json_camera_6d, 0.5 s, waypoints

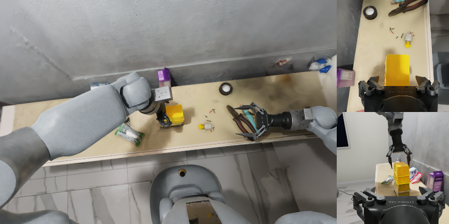R 264 36 724, -98 2 20, 4 -95 30, 101. L 8 4 764, 36 18 91, 15 96 -25, 88. Camera 906, -3 -26 -97
{"right": {"position": [0.264, 0.036, 0.724], "rotation": [-0.191, -0.307, -0.932, 0.045, -0.952, 0.304], "gripper": 0.101}, "left": {"position": [0.008, 0.004, 0.764], "rotation": [0.919, -0.226, -0.322, 0.148, 0.957, -0.249], "gripper": 0.088}}

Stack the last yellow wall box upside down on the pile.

{"right": {"position": [0.264, 0.036, 0.724], "rotation": [-0.192, -0.307, -0.932, 0.045, -0.952, 0.304], "gripper": 0.102}, "left": {"position": [0.004, -0.004, 0.733], "rotation": [0.918, -0.229, -0.322, 0.151, 0.956, -0.251], "gripper": 0.090}}
